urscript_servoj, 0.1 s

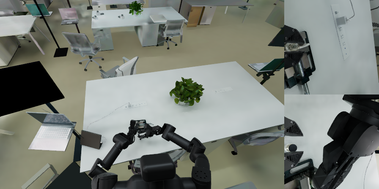R joints -50 -29 71 -79 -31 21 37, 488 67 61, 9 76 -65, 99 -12 0, 34. L joints -23 27 -35 -101 50 41 32, 583 103 96, 80 -18 -57, -21 -98 0, 19. Camera -50 78 1301, 65 -3 -76, -3 -100 2
servoj([-0.8787, -0.5001, 1.2462, -1.3767, -0.5363, 0.3625, 0.6455]) # right
rq_move(175) # right
servoj([-0.3971, 0.4632, -0.6168, -1.7624, 0.8795, 0.7220, 0.5624]) # left
rq_move(211) # left

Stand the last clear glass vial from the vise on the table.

servoj([-0.8835, -0.5357, 1.2321, -1.5120, -0.5901, 0.5295, 0.5722]) # right
rq_move(174) # right
servoj([-0.3282, 0.5704, -0.6093, -1.8756, 0.9033, 0.7248, 0.5150]) # left
rq_move(255) # left
